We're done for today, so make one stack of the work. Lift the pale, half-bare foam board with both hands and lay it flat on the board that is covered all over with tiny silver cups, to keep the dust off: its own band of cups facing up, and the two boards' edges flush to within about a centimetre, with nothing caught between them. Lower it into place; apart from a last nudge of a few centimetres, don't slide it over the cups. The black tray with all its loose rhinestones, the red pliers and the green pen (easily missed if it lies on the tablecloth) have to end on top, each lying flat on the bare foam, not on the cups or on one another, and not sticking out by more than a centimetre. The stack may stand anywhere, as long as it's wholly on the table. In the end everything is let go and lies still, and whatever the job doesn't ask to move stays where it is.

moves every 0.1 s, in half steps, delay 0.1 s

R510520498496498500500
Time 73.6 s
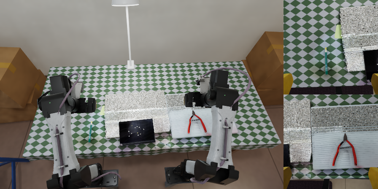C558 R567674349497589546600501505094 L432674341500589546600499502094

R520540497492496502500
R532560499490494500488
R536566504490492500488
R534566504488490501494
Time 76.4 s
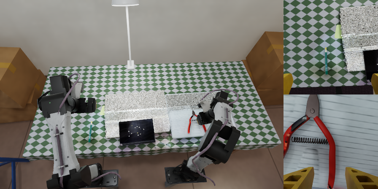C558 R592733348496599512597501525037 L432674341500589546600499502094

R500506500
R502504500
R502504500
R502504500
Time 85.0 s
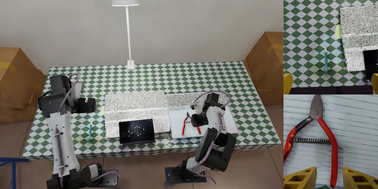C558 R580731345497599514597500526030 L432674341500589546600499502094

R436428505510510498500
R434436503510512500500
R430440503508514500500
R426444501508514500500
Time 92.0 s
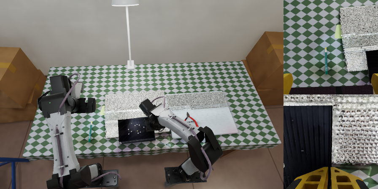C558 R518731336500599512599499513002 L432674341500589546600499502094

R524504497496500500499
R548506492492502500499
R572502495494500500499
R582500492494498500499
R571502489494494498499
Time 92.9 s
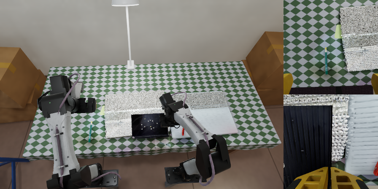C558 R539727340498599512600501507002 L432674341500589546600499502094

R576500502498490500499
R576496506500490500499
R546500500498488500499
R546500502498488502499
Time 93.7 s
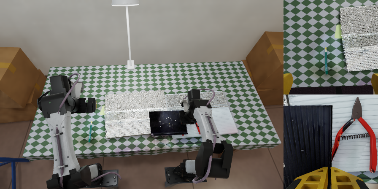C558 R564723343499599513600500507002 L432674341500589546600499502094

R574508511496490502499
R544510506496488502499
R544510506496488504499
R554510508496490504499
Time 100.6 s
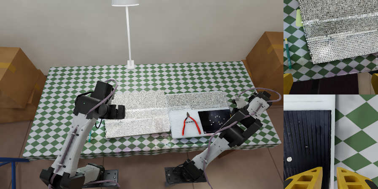C558 R641735355498599513600501509016 L466686336511594534599490497094

R514414507519502489500 L556536495490490496500
R514418507518502491500 L570540491490492496500
R516420503520504495511 L572544491488490495500
R518420499520506495511 L571544489488488493500
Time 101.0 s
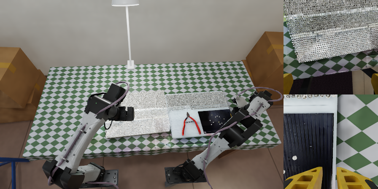C558 R640734355495599515600504509019 L477690335514594530599486497094

R520422499520506495505 L571544489486488493500
R518426501518504493500 L546534492490490498500
R518426501520504495516 L548534492488492495500
R518426499520504497516 L558536491488492493500
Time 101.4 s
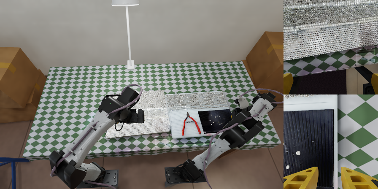C558 R640732354491598518599508507031 L488695333517595526599483499094

R518428495522506499508 L575542485486494493500
R518434495522506501517 L581542488486494491500
R516440493522506503517 L583534490488494489500
R516444493522504503508 L582528494490494490500
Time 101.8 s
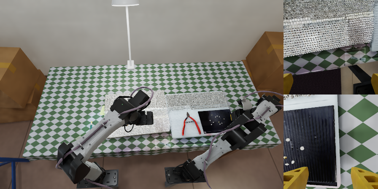C558 R640730352485596523599515502055 L500700332520595522598479500094

R516452491520504505517 L584528492490494490500
R514462491520504507517 L586528494491494488500
R516470491518504507508 L584528494491494488500
R513482489516504511514 L582530492488494489500
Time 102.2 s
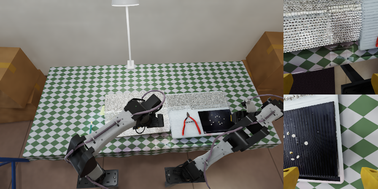C558 R641729349478593529597523499075 L513706331524595518597475501094

R509488484515504513514 L584532492488494489500
R511490484517504513507 L584534492488494489500
R507484484518504509500 L582536494488496489500
R503482486518502509500 L582536494488496489500
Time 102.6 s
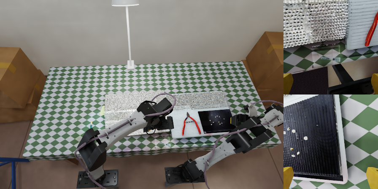C558 R641732345469589534594534496089 L526712329528595513596471503094

R499482486518502509500 L582538492488496489500
R500482490514502505500 L558524493490496492500
R500484492514502505500 L556528495490496494500
R500484494514502503500 L560530499492496492500
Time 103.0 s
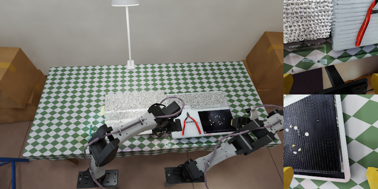C558 R640733343464585539591540495089 L537718328532594508595468505094

R502484494514502503500 L564536497492498492500
R504484494512502501500 L548534492490498494500
R506482498512502499500 L540528496492498494500
R504484498512500499500 L536522500494498494500
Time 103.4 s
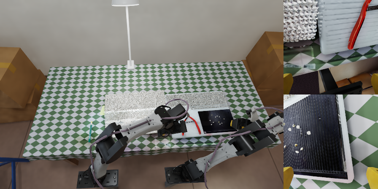C558 R639734342461582542589545495089 L545724328535594505593465507094

R506484498510500496500 L532520499494498496500
R508484498510500496500 L528520497494500496500
R508482500510502496500 L526516499496500496500
R508476500510500492500 L522514501
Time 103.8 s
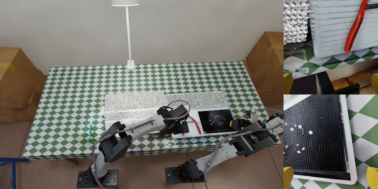C558 R638735342459580544588548495089 L548727327536593504593464508094

R508470500509500488500 L518512501
R508462502509500484500 L516512501
R508454502511500482500 L516512501
R510448504511500482500 L514512499
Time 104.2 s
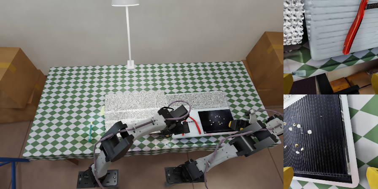C558 R637737342459579545587549495089 L550729328537593503593463508094

R512442505511500482500 L510510498
R514440507511500482500 L510508498
R514440505511500482500 L508508498
R514442505511500482500 L508508498
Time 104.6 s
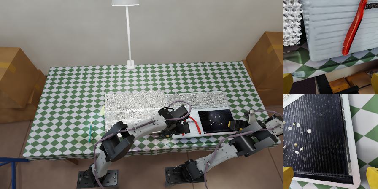C558 R637737342459579545587549495089 L550729328537593503592463508094

R514442505511500482500 L508508498
R512448505509500484500 L506506498
R510464502506500490500 L504502500
R508484500502498494500 L504498502
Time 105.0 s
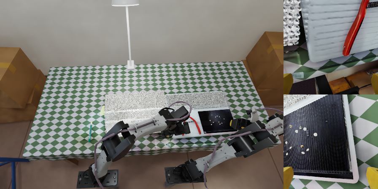C558 R638731342463580548590544496089 L551730327537593503593463508094

R506494500 L504496502
R508496500 L504498502
R508496500
R506498500
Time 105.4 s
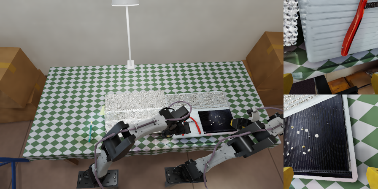C558 R638730343464580549591542497089 L551730328538593503592462508094

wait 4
R500504498
R500504498
R498504498
R498504498
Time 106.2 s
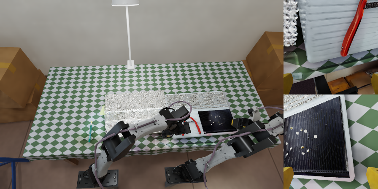C558 R639729343465580549591541498089 L551730328538593503592462508094

R498504498
R498504498
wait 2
R490518498500502504500 L496520498500498504500
R480534495500502506500 L496542498498498508500
R472546493498502508500 L496556496498496510500
R472542495500502506500 L494562494498496510500
R478534499 L494554494500496508500
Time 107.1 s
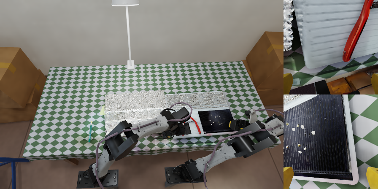C558 R637735342464580548590543497089 L553735328537593502593463509094

R476530499 L492550496500498508500
R478532501500502504500 L488550495500498510500
R476538501498500508500 L486550495500498510500
R482538497500500506500 L484550493500498508500
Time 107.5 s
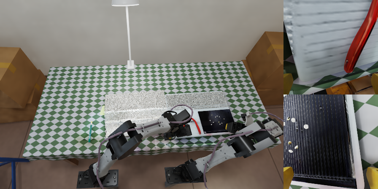C558 R635740341463580547590543497089 L555740328537593502593463509094

R482548489500500506500 L482552489500498508500
R483558483498500508500 L479554487498498508500
R483568477494500508500 L477566483498498510500
R479564481492498508500 L483562481498500510500
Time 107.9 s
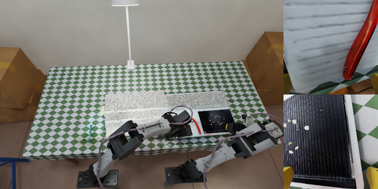C558 R635740341464577552590544498089 L556741328539592504591461509094

R473560481488498507500 L493556482498502508500
R467558482486496507500 L501548484496504506500
R463558482484496509500 L507542484496504504500
R455556482483496513500 L515536485496504502500
